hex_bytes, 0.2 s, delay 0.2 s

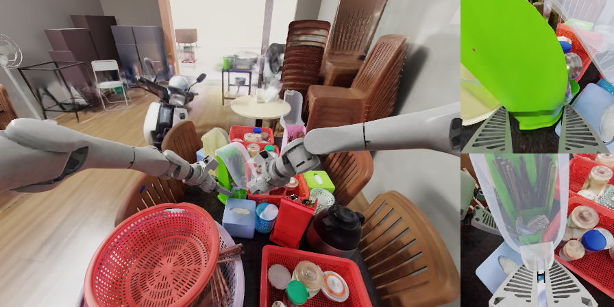R 106 586 543, -24 87 42, 86 0 50, 12. L -21 641 619, 55 73 39, 58 0 -81, 102. Base. Camera 746, 0 58 81, 100 -1 0

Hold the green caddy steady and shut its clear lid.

8047EA8937F87FE801E6680080080080080080027D800800800
